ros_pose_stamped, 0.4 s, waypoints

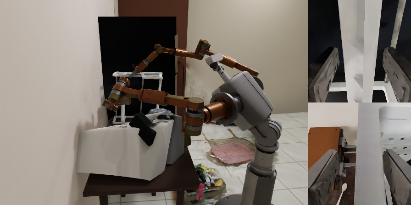R 978 71 385, 57 49 -66, 60 -80 -7, 32. L 1040 109 232, 59 -81 0, 81 59 5, 33. Base. Camera -165 1291 779, 57 -75 -34, -80 -60 0
right_pose: {position: {x: 0.9783, y: 0.0708, z: 0.3848}, orientation: {x: -0.868, y: -0.276, z: -0.380, w: 0.159}}
right_gripper: {position: 0.0324}
left_pose: {position: {x: 1.0402, y: 0.1088, z: 0.2319}, orientation: {x: 0.336, y: 0.622, z: -0.305, w: 0.638}}
left_gripper: {position: 0.0328}
base: {forward: 0.0000, left: 0.0000, turn_left: 0.000}

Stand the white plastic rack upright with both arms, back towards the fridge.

right_pose: {position: {x: 0.9801, y: 0.0693, z: 0.3846}, orientation: {x: -0.869, y: -0.272, z: -0.381, w: 0.158}}
right_gripper: {position: 0.0000}
left_pose: {position: {x: 1.0407, y: 0.1091, z: 0.2316}, orientation: {x: 0.334, y: 0.624, z: -0.307, w: 0.636}}
left_gripper: {position: 0.0000}
base: {forward: -0.0003, left: 0.0001, turn_left: 0.000}
